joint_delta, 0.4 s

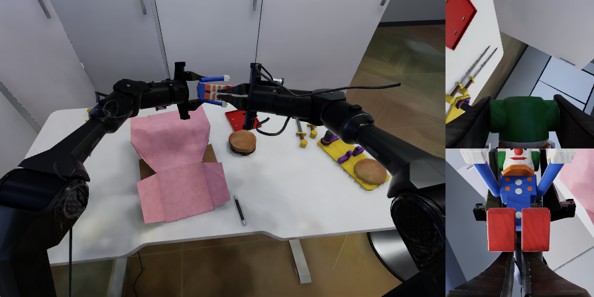R joints 8 98 -78 92 50 16, 436 -45 282, 50 85 -18, -50 11 -86, 6. L joints -15 118 -106 -74 39 -34, 535 6 229, 57 -76 -32, 49 0 87, 49. Camera -15 -10 607, 65 -5 -76, -7 -100 0

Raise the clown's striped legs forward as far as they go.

R483530483507505482499 L503502497501501500457
